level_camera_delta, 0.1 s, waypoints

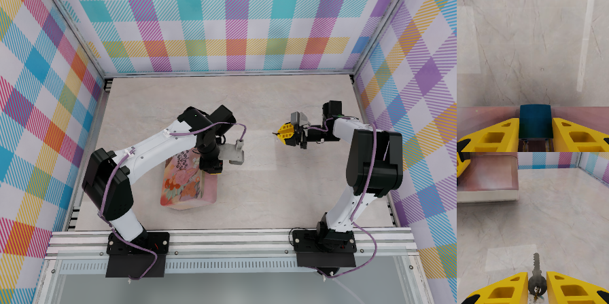R 174 782 468, -94 29 16, 14 -6 99, 13. L -48 770 346, 17 99 -2, 0 -2 -100, 24. Camera 913, -1 89 45, 100 1 0

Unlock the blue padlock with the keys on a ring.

R518496486496500508487 L514538503502497531476
